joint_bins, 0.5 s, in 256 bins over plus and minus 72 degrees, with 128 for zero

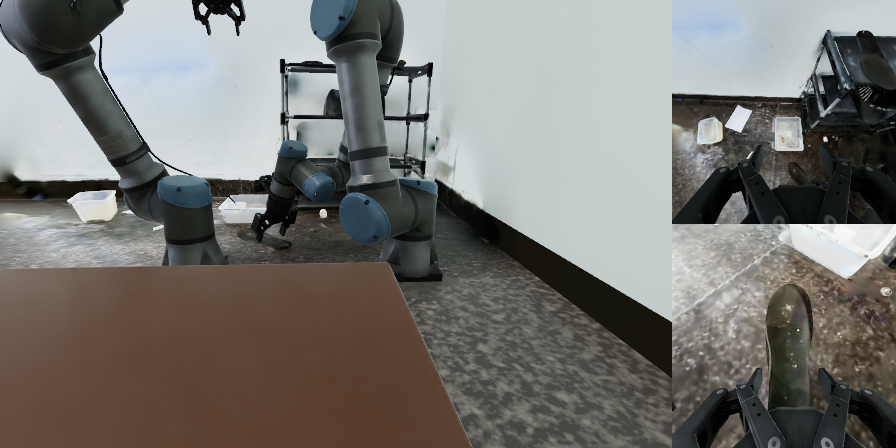R joints 132 -78 148 -185 -89 0, 222 113 22, 32 30 -90, 68 -74 0, 83. L joints 51 -115 76 -78 -68 -35, 402 248 632, 57 2 -82, 2 -100 0, 84. Camera -869 -54 392, 96 -4 -29, -4 -100 0

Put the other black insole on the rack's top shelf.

128 131 129 124 128 127 241 128 128 128 128 128 128 243
